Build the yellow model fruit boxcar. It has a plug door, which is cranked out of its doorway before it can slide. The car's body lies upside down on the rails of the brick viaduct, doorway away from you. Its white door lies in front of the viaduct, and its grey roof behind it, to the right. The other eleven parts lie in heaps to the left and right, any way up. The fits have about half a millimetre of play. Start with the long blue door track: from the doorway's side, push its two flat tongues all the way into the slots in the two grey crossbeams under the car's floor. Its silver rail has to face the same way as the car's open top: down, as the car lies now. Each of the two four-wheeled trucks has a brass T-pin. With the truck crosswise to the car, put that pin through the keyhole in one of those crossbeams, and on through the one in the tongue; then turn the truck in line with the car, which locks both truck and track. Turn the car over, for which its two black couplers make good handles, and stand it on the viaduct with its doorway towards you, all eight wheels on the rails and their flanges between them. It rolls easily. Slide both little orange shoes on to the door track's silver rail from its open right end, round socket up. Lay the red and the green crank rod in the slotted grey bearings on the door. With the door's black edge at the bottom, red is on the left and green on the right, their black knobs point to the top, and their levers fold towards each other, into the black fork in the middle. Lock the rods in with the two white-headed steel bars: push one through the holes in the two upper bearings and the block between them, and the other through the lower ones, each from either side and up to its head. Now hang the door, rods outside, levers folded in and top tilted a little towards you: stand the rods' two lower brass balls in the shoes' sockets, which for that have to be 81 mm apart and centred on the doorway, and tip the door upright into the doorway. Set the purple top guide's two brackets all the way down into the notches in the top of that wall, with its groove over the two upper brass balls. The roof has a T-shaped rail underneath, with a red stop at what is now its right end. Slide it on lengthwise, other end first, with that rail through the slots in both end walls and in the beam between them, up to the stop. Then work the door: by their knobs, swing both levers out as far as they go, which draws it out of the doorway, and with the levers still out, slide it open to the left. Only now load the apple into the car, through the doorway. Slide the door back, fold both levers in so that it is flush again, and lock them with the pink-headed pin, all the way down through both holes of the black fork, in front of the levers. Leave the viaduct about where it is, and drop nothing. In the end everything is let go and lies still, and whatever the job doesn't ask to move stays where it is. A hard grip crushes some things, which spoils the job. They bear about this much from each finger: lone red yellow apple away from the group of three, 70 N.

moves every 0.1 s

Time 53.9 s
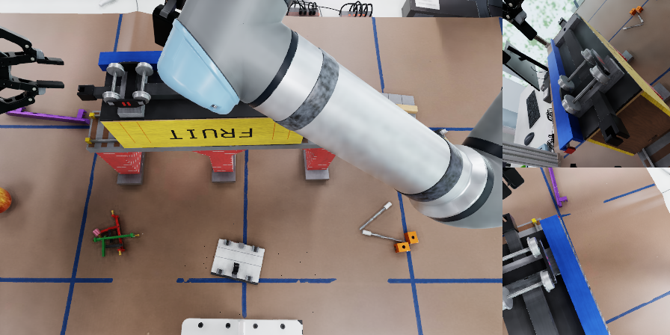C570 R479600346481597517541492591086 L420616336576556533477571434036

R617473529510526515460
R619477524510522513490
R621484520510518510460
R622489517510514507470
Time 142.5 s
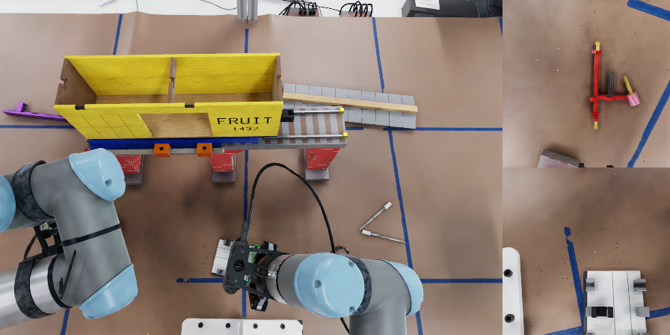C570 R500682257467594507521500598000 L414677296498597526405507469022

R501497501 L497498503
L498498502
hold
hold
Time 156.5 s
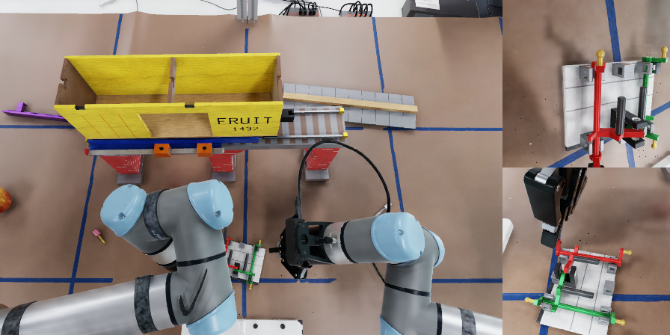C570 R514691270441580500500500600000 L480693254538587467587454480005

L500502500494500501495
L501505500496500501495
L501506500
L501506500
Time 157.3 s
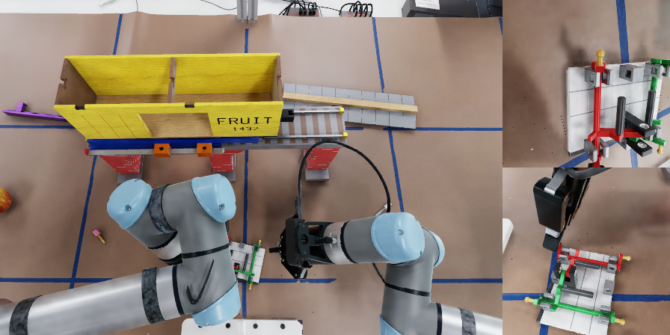C570 R514691270441580500500500600000 L480695254537586464587455482005

hold
hold
L500501500500500500514
L500500500500500500507
L500500500500500500507
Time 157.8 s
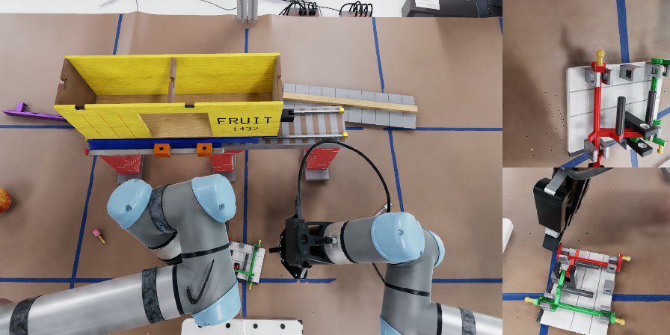C570 R514691270441580500500500600000 L480695254537586464587455482011

L500500500500500500507
R507499503497507499525 L499498501
R514498505495514499525 L498496502
R534495512488533497525 L495488505502502499500
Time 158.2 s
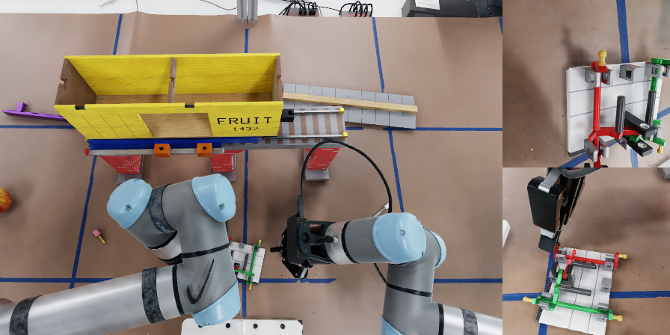C570 R514691270441581501503501600000 L480695254537585464587454482012

R551493518483549497525 L492481509503504497500
R566491523478564496515 L491480512513516490500
R577489527475574496500 L490481514523527484500
R583488529474580495500 L493485515535540476500
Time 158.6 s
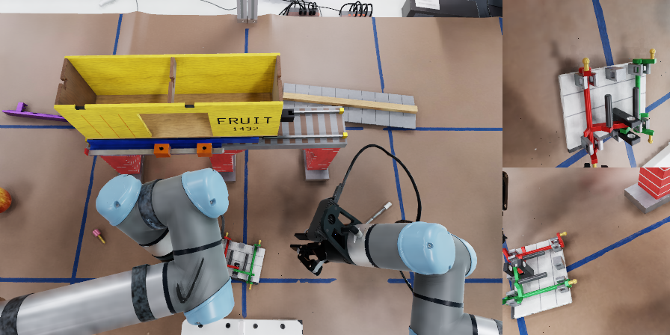C570 R529690276448584514551517584026 L479691257539586467581451468012

R587487530473583495500 L495489516544551470500
R589486530473585495500 L498492515550558466500
R590486531473585495500 L499494514554562464500
R591486530473586495500 L500494513555562463529
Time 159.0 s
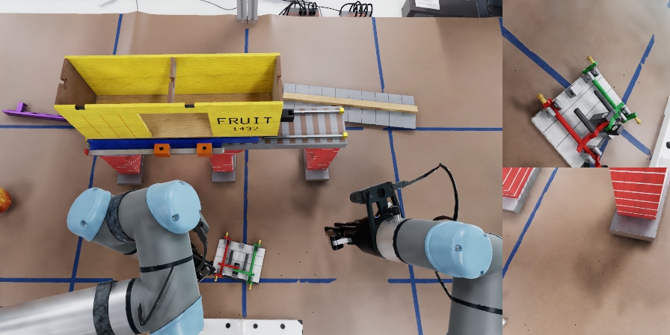C570 R550687283467591524593527526026 L478689261551584480541456420012

R591486530473586495500 L500494512555562463529
R589486528473584495500 L500494510547552468529
R587487526474583495500 L500495508539543474528
R573488521478569495500 L500496505526529483513
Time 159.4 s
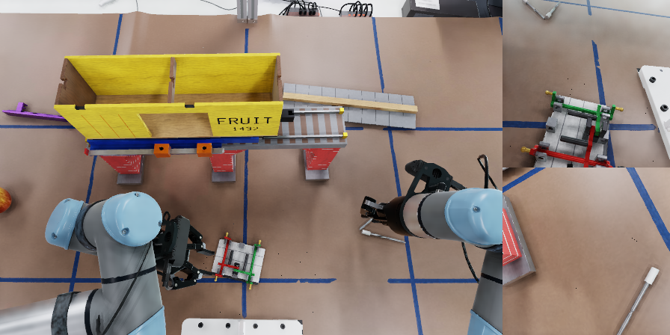C570 R572684290487597519587521454026 L478688263566574485491488401041

R559490516482557496500 L499497504516517490500
R539492511488538497500 L499498502509509494500
R524495506493524499500 L499499501504504497500
R512496504496513499500 L499499500502502499500
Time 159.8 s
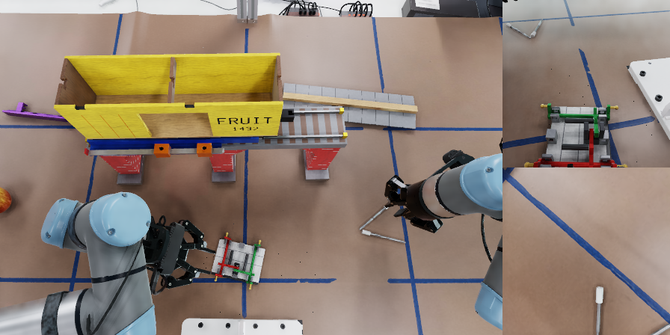C570 R583682293495599511565512425026 L478687264569571485480499402041

R505498502498506500500
R503499501
hold
hold
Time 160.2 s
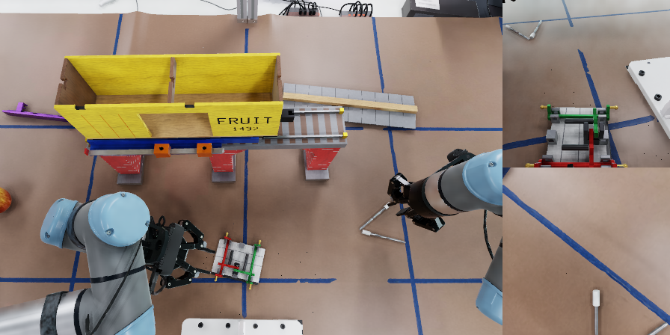C570 R584681293495599509561510421026 L478687264569571485479500402041

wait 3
R502504502
R504507504
R509516510
R514523515
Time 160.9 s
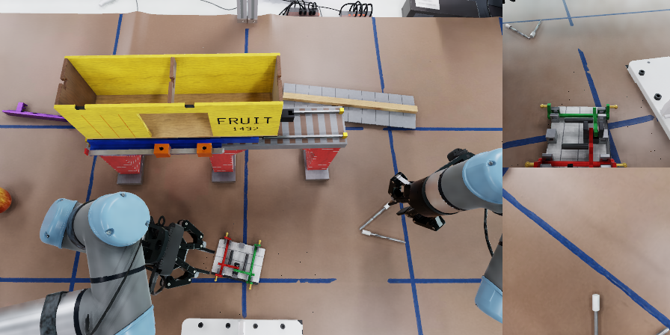C570 R585683294496599509561510421026 L478687264569571485479500402041

R515530516
R514535517501500500500
R510536513
R506536510
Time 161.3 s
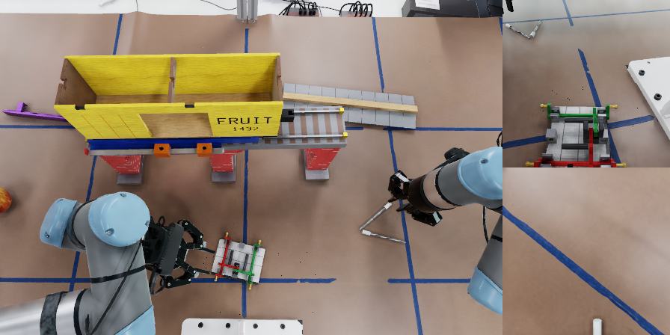C570 R589691298496599510561510421026 L478687264569571485479500402041

R503532507
R500528504
R499521502
R499515501
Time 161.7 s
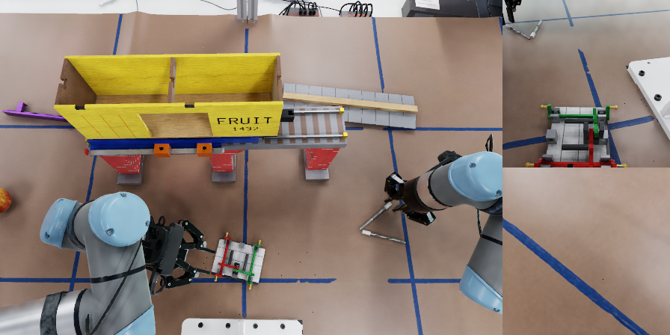C570 R589698299496599510561511421026 L478687264569571485479500402041

R499509501
R499505500
R499503500
R499502500
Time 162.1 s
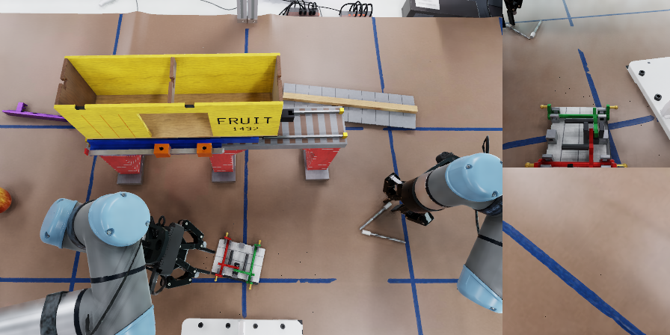C570 R589700300496599510561511421026 L478687264569571485479500402041

hold
hold
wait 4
R500499500500501500475
R500499500500501500475
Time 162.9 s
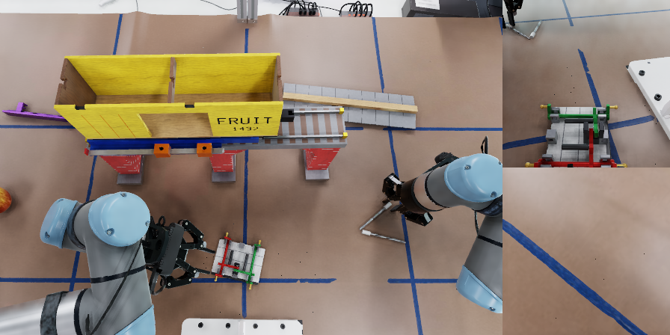C570 R589700300496599510561511421026 L478687264569571485479500402041

R500499500500500500475
hold
R500499500500500500485
R500500500500500500492
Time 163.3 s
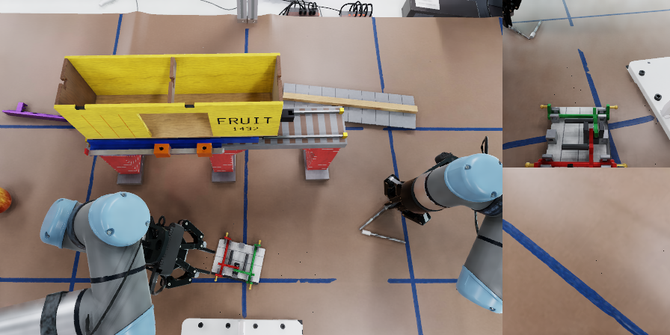C570 R589700300496599510560511421009 L478687264569571485479500402041

R500500500500500500492
R500496500500500500492 L504500500
R500492500 L508499499
R499482499 L518499497
R499473499500501499492 L527498494
R486471490499508500492 L532501493
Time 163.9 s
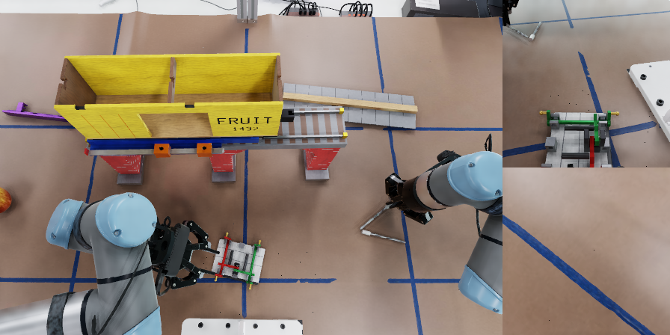C570 R588696299496599510560511421009 L481687263569571485479500402041

R472471481498514500492 L535505492
R450478465496525500492 L533510493
R430486452495534500492 L529514493
R416491442495541500492 L524515494
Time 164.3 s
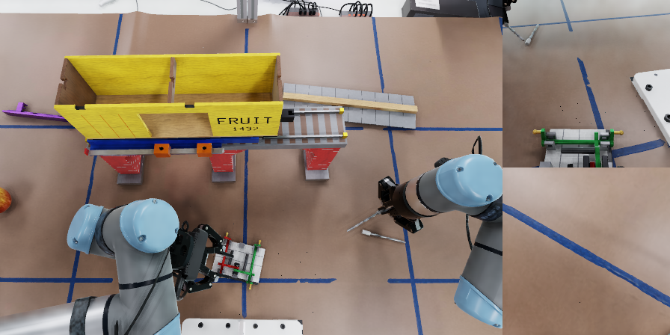C570 R578691293497600508545508411008 L489689262569571485479500402041

R408495435494545500492 L519515495
R404497432494547500492 L514512497
R402497430494548500492 L510509498
R409501436495543500492 L507506499
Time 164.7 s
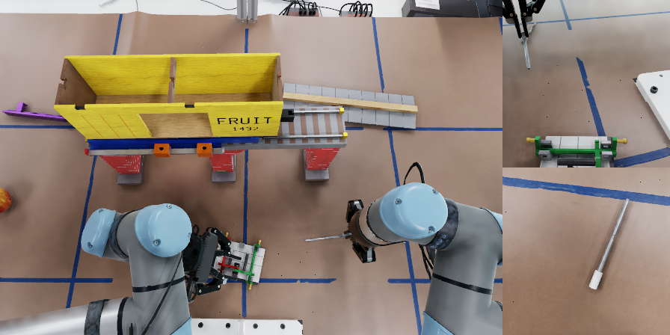C570 R555690277500600504508504400008 L492692261569571485479500402041

R417505443496539500492 L505503499
R436513459497528500492 L503502499
R453521473498519500492 L502501499
R469522485499511500492
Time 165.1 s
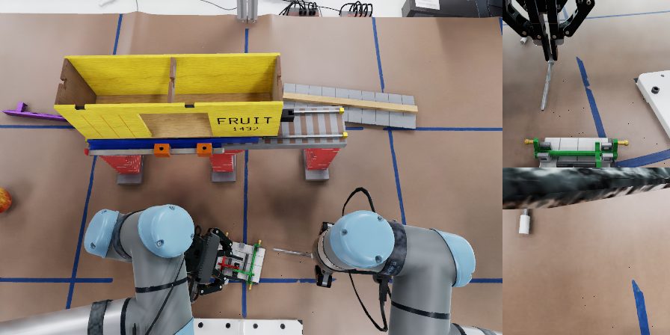C570 R539692266500600501482501402008 L493693261569571485479500402041

R480521493499506500492
R488515497
R493510499
R496506499
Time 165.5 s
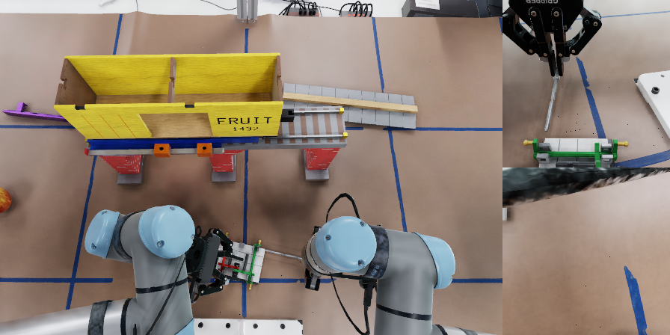C570 R535696265500600500478501402008 L493693260569571485479500402041

R498503499
R499502499
hold
hold
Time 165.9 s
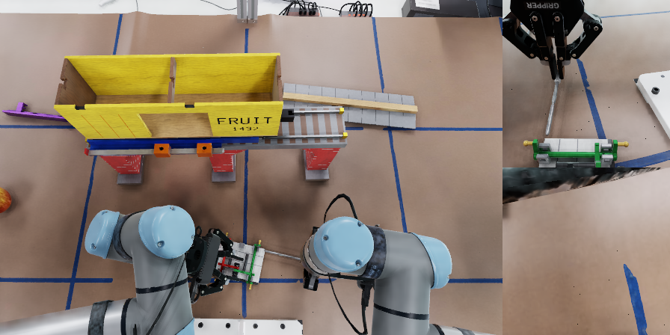C570 R535697265500600500478500402008 L493693260569571485479500402041

hold
hold
L500500500500500499460
L500500500500500499460
L500500500500500500460
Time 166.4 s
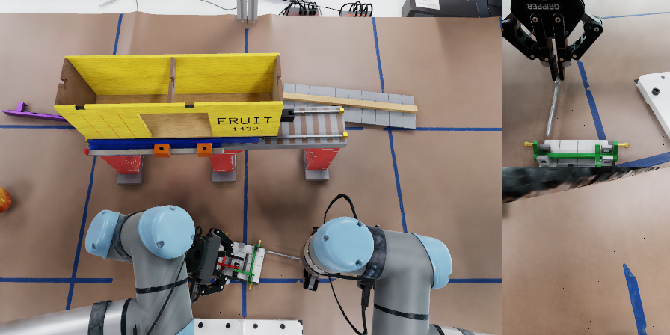C570 R535697265500600500478500402008 L494693261569571485479500402033

L499500500
L499500500500500500475
L499500500500500500475
R498500501 L499500500500500500475
R497500501500500501492
R495500501
R493500501500500502492
R492500502
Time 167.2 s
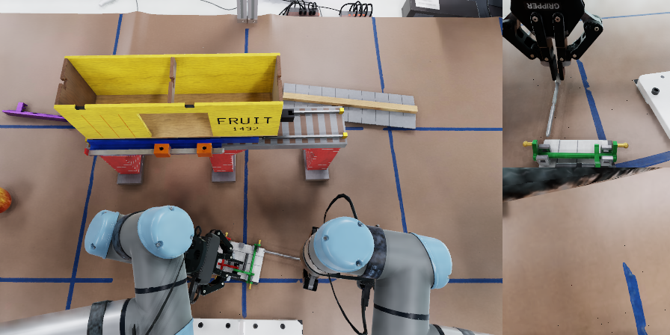C570 R534697265500600500478500402008 L494693260569571485479500402026

R492500502500500503492
R494500502
R495500501
R497500501
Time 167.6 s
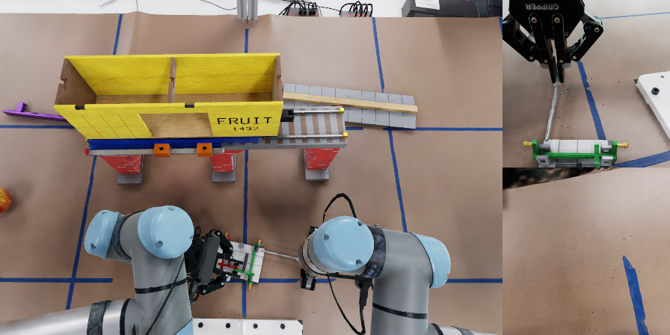C570 R533696265498600500478500402008 L493693260569571485479500402026

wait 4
R500501501
R500502502501500499492
hold
hold
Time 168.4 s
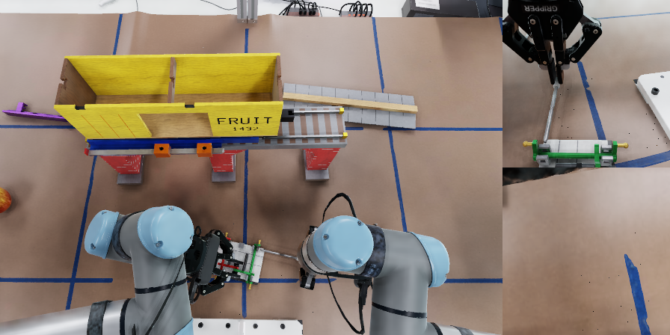C570 R532697266498600501478500402008 L493693260569571485479500402026

hold
hold
hold
hold
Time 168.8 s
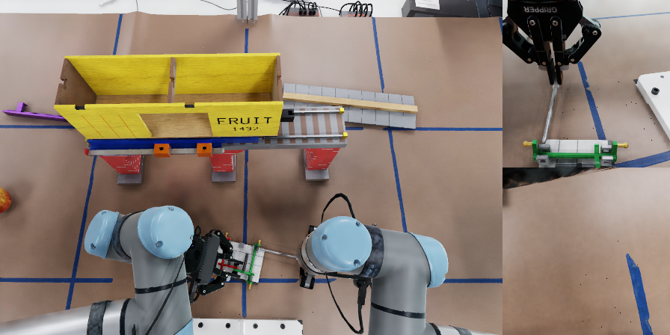C570 R532697266498600501478501402008 L493693260569571485479500402026

hold
hold
hold
R500499499
R499498498
R499498498
R499498499
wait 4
R498500500
R498500501
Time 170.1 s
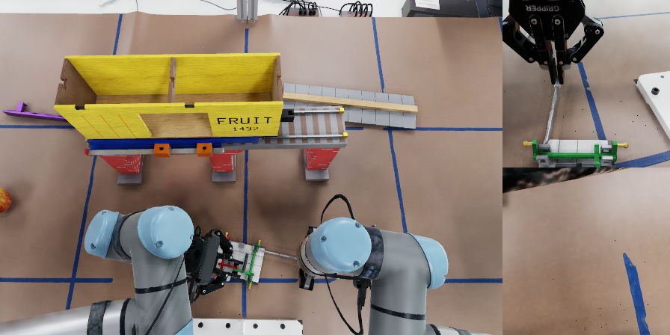C570 R532697265498600501478501402008 L493693260569571485479500402026

R497500501
R498501501
R498501501
R497501501
R497501501
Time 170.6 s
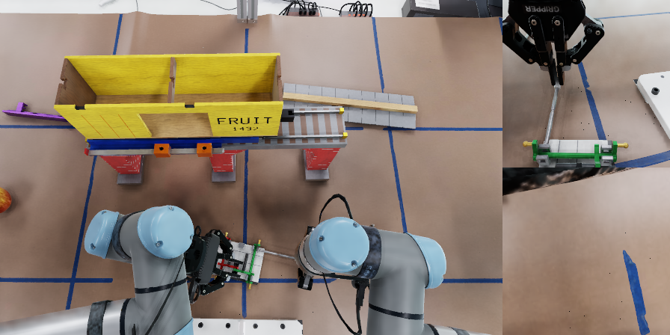C570 R531697265498600501478501402008 L493693261569571485479500402026

R496500501
R500500500
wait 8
R502500500
R503500500
R504500499
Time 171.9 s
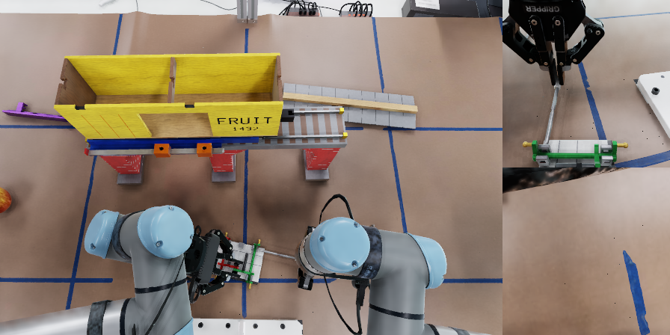C570 R532697265498600501478501402008 L493693261569571485479500402026

R504500499
R503500499
R502500500
hold
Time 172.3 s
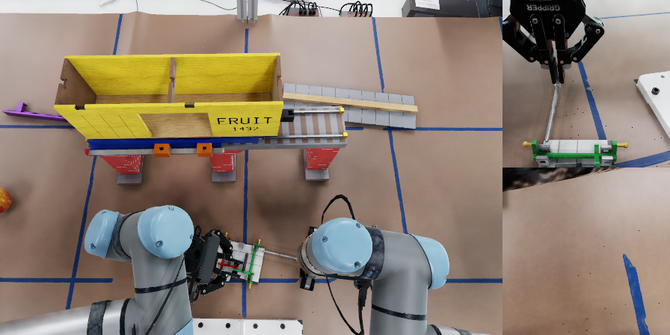C570 R532697265498600501478501402008 L493693261569571485479500402026

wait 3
R500500501499500499492
R499500502
R499499502
R498500502
hold
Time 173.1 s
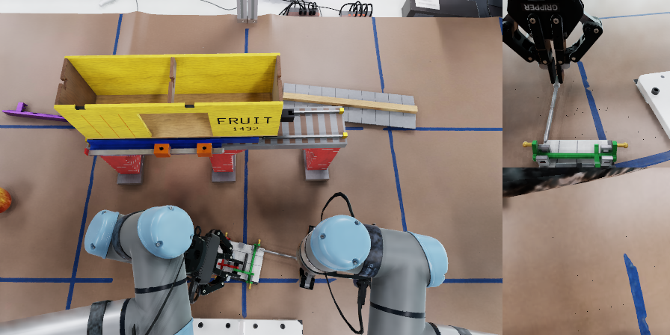C570 R532696266499600500478500402008 L493693261569571485479500402026

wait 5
R499500500
R498500500
R497500500
R497500500
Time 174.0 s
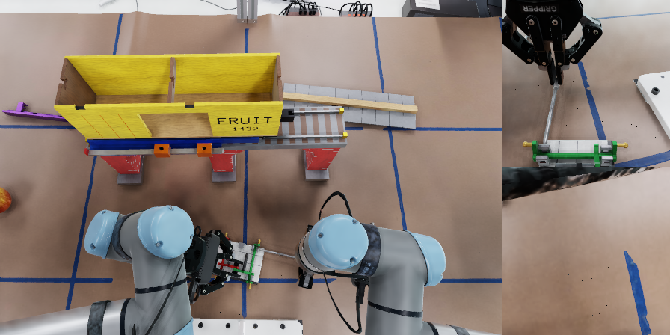C570 R532697266499600500478500402008 L493693261569571485479500402026

R497500501
R497500501
R497500501
R496499501
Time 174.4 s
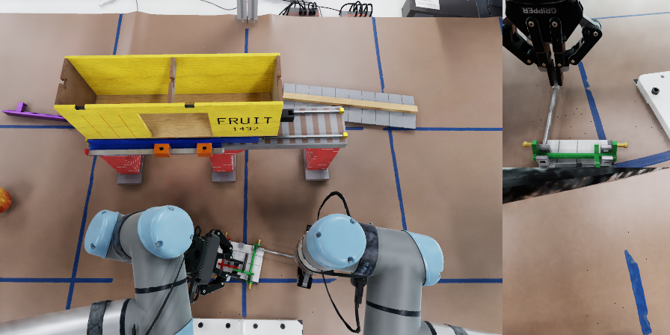C570 R531697266499600500478500402008 L493693261569571485479500402026

R500500500
hold
R501500500
hold
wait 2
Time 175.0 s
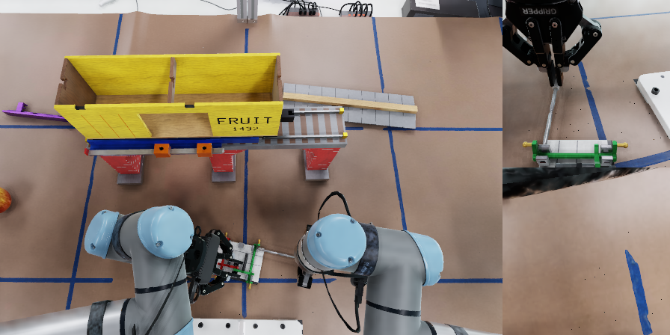C570 R532697266499600500478500402008 L493693261569571485479500402026

hold
hold
hold
hold
hold
R500500500
R501500499
hold
R502500499
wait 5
R499500499499500498492
R499501498
hold
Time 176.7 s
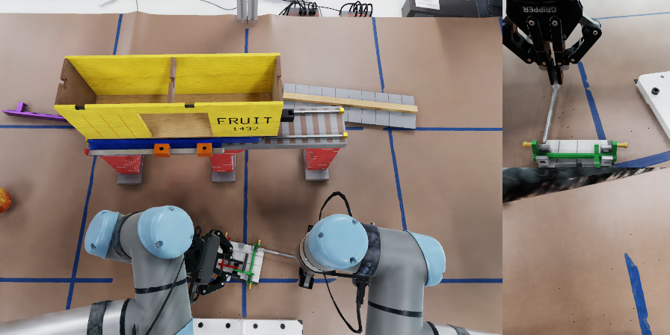C570 R532697266500600500478500402008 L494693260569571485479500402026

hold
hold
hold
hold
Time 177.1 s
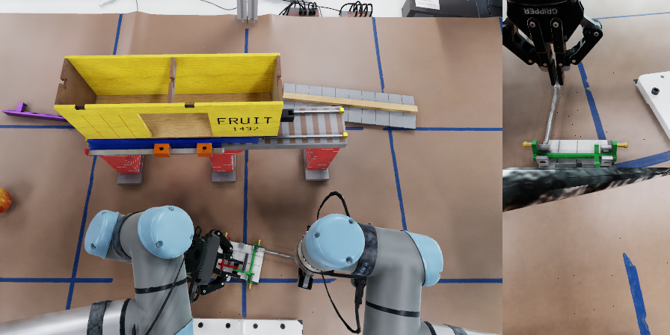C570 R532697265501600499478500402008 L494693260569571485479500402026

hold
hold
R500500501
R500501502500500501492
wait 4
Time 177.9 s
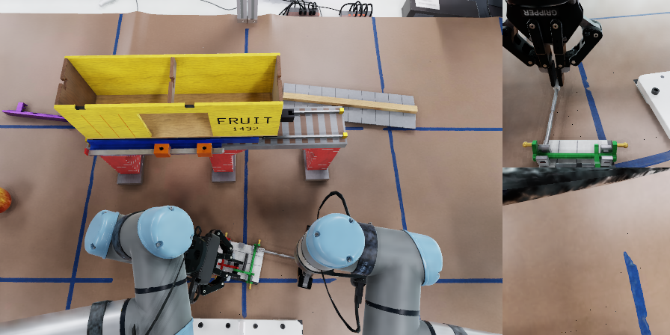C570 R532697266500600499478499402008 L494693260569571485479500402026

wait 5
R500499499
R500499499501500500492
R500499499501499499492
R500498498
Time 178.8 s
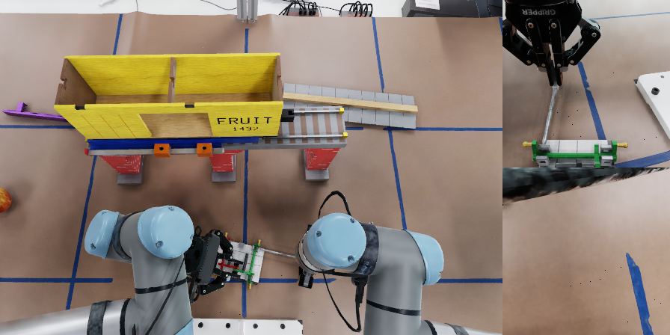C570 R532697266500600500478500402008 L494693260569571485479500402026

R499499498
R499499499
R498499499
hold
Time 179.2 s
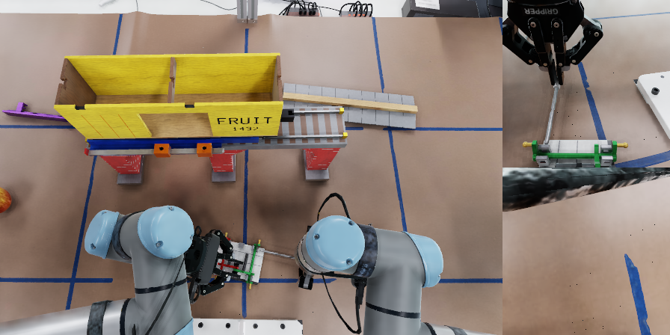C570 R532697266501600500479501402008 L494693260569571485479500402026

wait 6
R499500501
R499500501
R498500501
R497500502
R497501501
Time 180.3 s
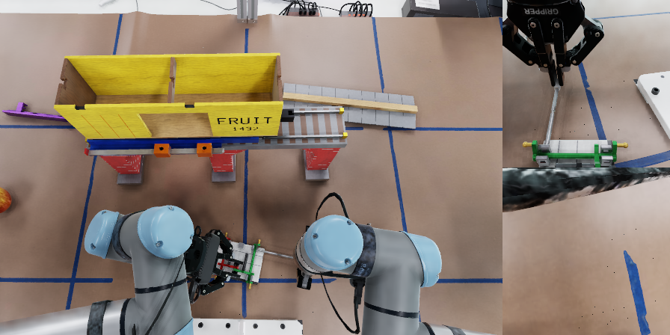C570 R531697266501600500479500402008 L493693261569571485479500402026

R496501501
R496500501
R496500500
R496500500
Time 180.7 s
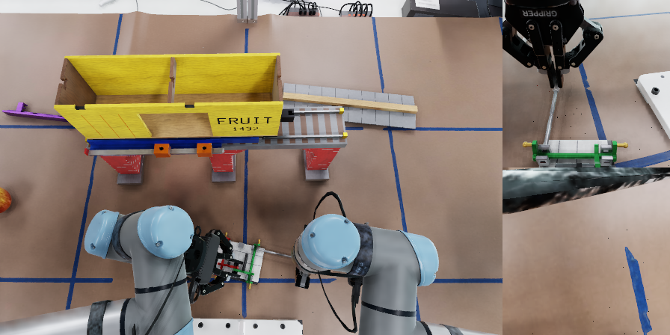C570 R530697266501600500479500402008 L493693261569571485479500402026

R497500500
R498500500
hold
hold
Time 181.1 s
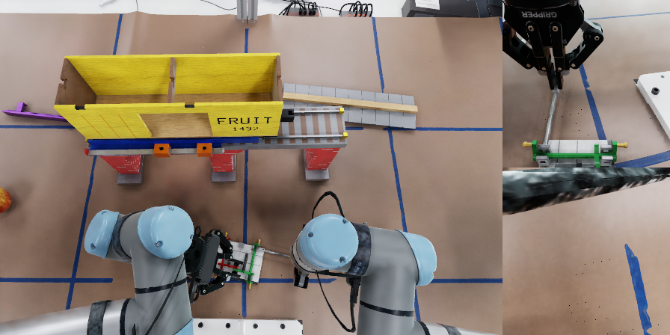C570 R530697266501600500479500402008 L493693261569571485479500402026

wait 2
R498500500
R496500500
R492500501
R490500502
R488500502
R487500503
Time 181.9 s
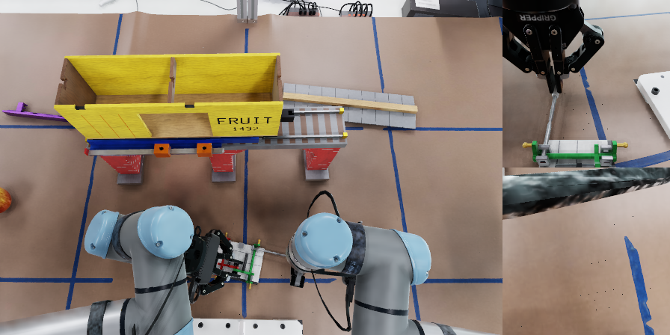C570 R528697266501600500479500402008 L493693261569571485479500402026

R486500503
R486500503
R486500503
R487500503
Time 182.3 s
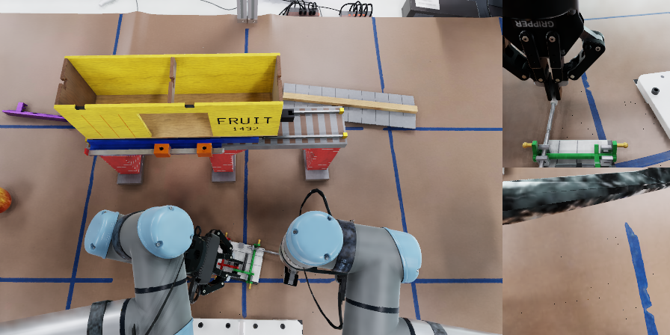C570 R525697267501600500479501402008 L493693261569571485479500402026

R489500502
R490500502
R492500501
R494500501
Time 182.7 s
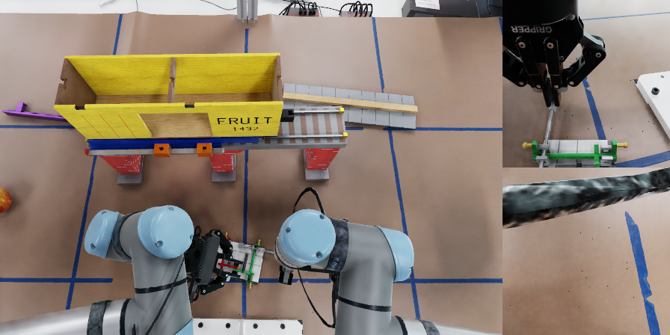C570 R522697268501600500479501402008 L493693260569571485479500402026

R496500501501500500514
R498500500501500500509
R500500500501500500509
R501500499501500500509
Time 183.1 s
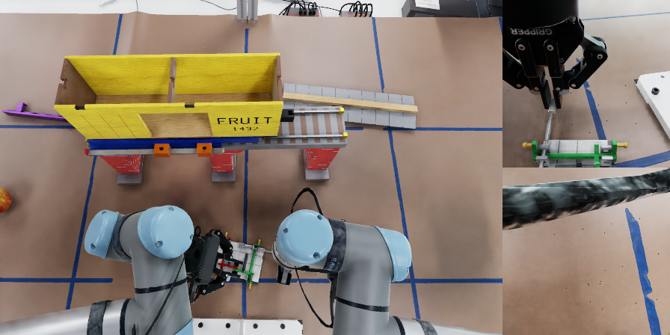C570 R521697268501600501479501402016 L493693261569571485479500402026

R505501499500500500505
R509501498
R512502497
R514502497
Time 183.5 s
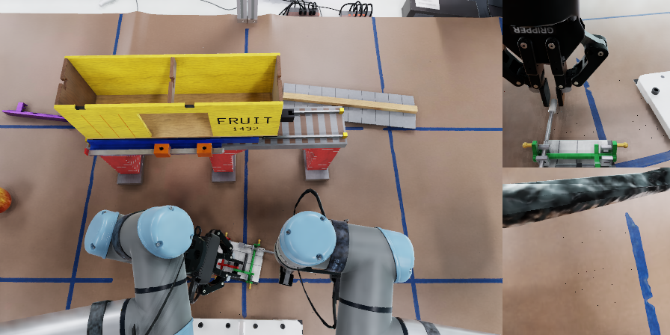C570 R523697268501600501479501402017 L493693261569571485479500402026

R512502497
R509501498
R506501498
R504500499
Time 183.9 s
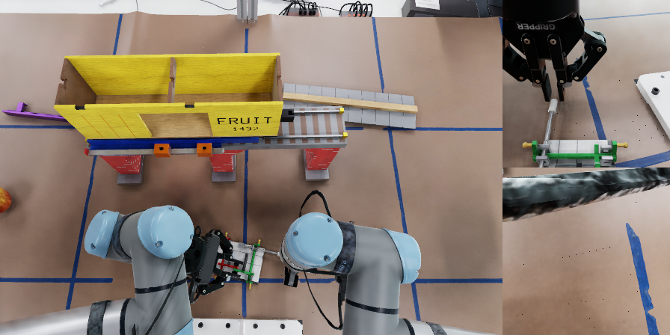C570 R525698267501600501479501402017 L493693261569571485479500402026

R502500499500500500485
R501500500500500500485
R497500500500500500485
R493500501
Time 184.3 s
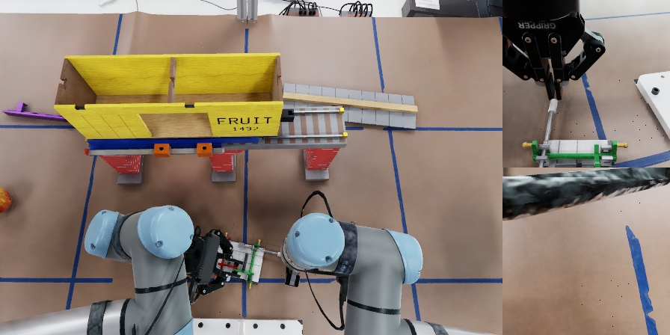C570 R525698267501600501479501402005 L493693261569571485479500402026

R489500502500500500494
R486500503
R484500504
R483500504
